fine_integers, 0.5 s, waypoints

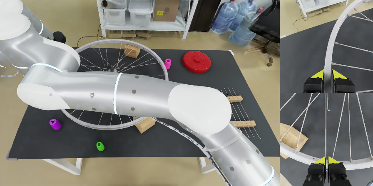R 521 333 113, 2 1 -100, -66 -75 -2, 4. L 797 388 84, 32 -13 -94, -39 -92 0, 14. Camera 150 15 722, 56 -4 -83, -1 -100 4
52121,33345,11262,-29228,11111,-172,392,79691,38765,8372,29674,-5956,5264,1409

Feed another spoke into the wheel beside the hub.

56718,29323,9814,-29625,11122,-967,0,79679,38765,8374,29674,-5936,5271,0
